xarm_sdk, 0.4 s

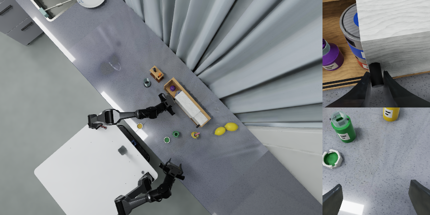R 261 -298 140, 63 22 -74, 33 -95 0, 69. L 531 17 66, 75 -9 -66, -13 -99 -1, 13. Camera 358 -55 1299, 6 7 -100, 75 -66 0
right.set_servo_cartesian([260.9, -297.5, 140.4, 179.9, -42.0, 19.1])
right.set_gripper_position(564)
left.set_servo_cartesian([530.5, 17.1, 66.3, -179.5, -48.7, -8.0])
left.set_gripper_position(106)

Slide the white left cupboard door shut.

right.set_servo_cartesian([261.1, -297.7, 140.4, 179.9, -41.9, 19.2])
right.set_gripper_position(570)
left.set_servo_cartesian([531.5, 65.6, 74.5, -180.7, -50.0, -7.9])
left.set_gripper_position(0)
